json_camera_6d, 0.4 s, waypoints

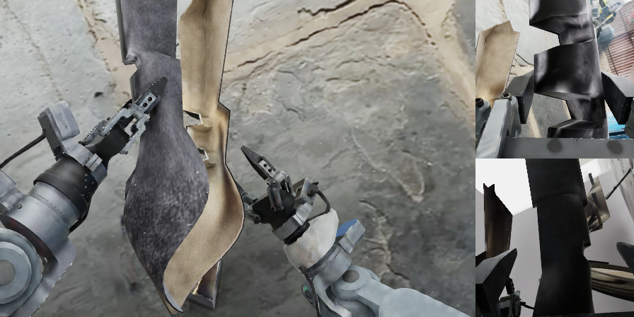R -13 0 1172, -67 -74 -5, -43 33 84, 95. L -109 -87 961, 52 -72 46, 50 -18 -85, 57. Camera 1428, 0 -30 -95
{"right": {"position": [-0.013, 0.000, 1.172], "rotation": [0.600, -0.588, 0.543, -0.433, 0.333, 0.838], "gripper": 0.095}, "left": {"position": [-0.109, -0.087, 0.961], "rotation": [-0.691, -0.674, -0.261, 0.499, -0.184, -0.847], "gripper": 0.057}}

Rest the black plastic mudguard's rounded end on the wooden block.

{"right": {"position": [-0.051, -0.044, 1.170], "rotation": [0.595, -0.594, 0.541, -0.435, 0.328, 0.838], "gripper": 0.084}, "left": {"position": [-0.109, -0.087, 0.961], "rotation": [-0.691, -0.674, -0.261, 0.499, -0.183, -0.847], "gripper": 0.016}}
